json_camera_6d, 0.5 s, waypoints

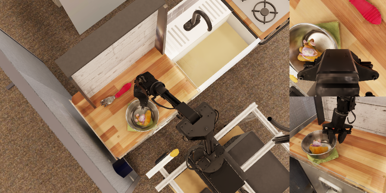R -3 15 1169, -3 46 89, 11 -88 46, 26. Camera 1194, 1 -20 -98
{"arm": {"position": [-0.003, 0.015, 1.169], "rotation": [-0.994, -0.111, 0.020, 0.108, -0.882, 0.459], "gripper": 0.026}}

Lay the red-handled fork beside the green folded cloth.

{"arm": {"position": [-0.002, 0.005, 1.146], "rotation": [-0.992, -0.122, 0.020, 0.117, -0.875, 0.470], "gripper": 0.028}}
